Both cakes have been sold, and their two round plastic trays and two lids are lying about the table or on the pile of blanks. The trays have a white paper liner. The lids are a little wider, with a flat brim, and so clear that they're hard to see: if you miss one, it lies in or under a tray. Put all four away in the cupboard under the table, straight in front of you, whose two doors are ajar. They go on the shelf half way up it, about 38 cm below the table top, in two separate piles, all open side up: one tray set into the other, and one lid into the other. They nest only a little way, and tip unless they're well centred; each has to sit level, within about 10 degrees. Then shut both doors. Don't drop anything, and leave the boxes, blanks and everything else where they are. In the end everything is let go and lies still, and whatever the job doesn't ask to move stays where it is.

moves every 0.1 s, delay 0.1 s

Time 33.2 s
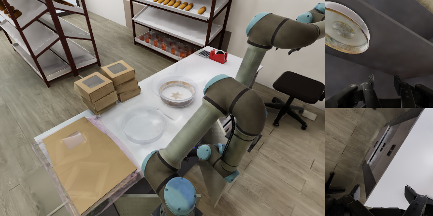C543 R707651548482595527406476523088 L525764422425556536469518407044

L516453464
L509448470502495500510
L504445475502492500510
L496442484503487500510
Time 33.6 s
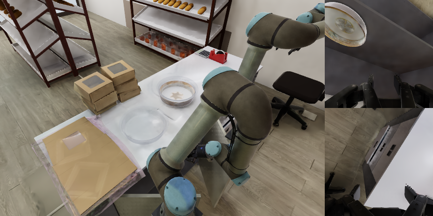C543 R707651548482595527406476523088 L530746410424556534472519406049

L494441490504484499500
L491440496505482499500
L489440497505481499500
L493463499503488500500
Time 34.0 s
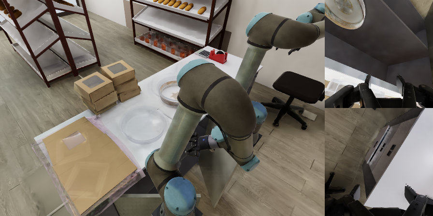C543 R707651548482595527406476523088 L527724406419554521491524403054

L498484501502495499500
hold
hold
hold
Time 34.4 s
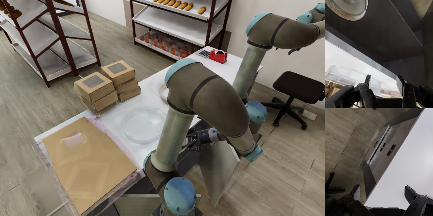C543 R707651548482595527406476523088 L526717406418554516498526403054

L490497502500498500500
L464490508501494500500
L430481512502488499500
L403474509503484499500
